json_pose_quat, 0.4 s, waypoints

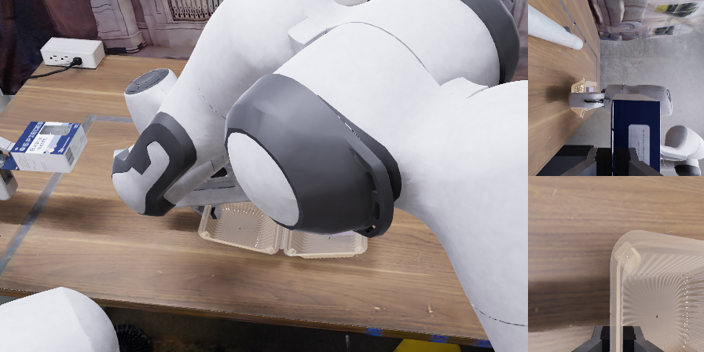R 469 158 48, 1 -26 -97, -3 -97 26, 2. L 451 466 174, 0 -100 0, 0 0 100, 2. Camera -114 9 717, 71 7 -70, 10 -99 1
{"right": {"position": [0.469, 0.158, 0.048], "rotation": [0.131, 0.991, -0.012, 0.007], "gripper": 0.002}, "left": {"position": [0.451, 0.466, 0.174], "rotation": [0.707, 0.708, -0.001, 0.002], "gripper": 0.002}}

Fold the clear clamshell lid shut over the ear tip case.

{"right": {"position": [0.459, 0.140, 0.108], "rotation": [-0.073, 0.997, -0.015, 0.002], "gripper": 0.000}, "left": {"position": [0.452, 0.465, 0.173], "rotation": [0.705, 0.709, -0.001, 0.001], "gripper": 0.000}}
